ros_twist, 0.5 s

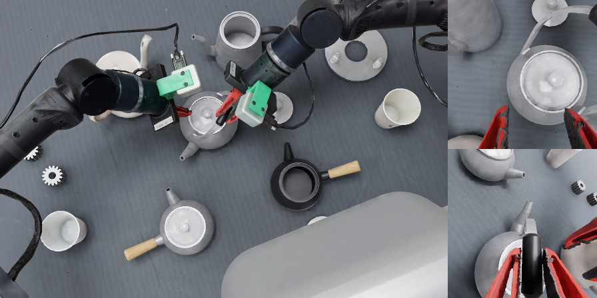R 406 -10 145, -19 76 -62, 69 56 46, 14. L 464 48 126, -6 -55 -83, -100 9 1, 40. Camera 216 69 919, 17 -7 -98, -38 -93 0

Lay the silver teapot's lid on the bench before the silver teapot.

right_twist: {linear: {x: -0.045, y: -0.032, z: -0.050}, angular: {x: 0.55, y: -0.71, z: 0.00}}
right_gripper: {position: 0.000}
left_twist: {linear: {x: -0.046, y: -0.065, z: -0.047}, angular: {x: 0.00, y: 0.00, z: -0.01}}
left_gripper: {position: 0.040}
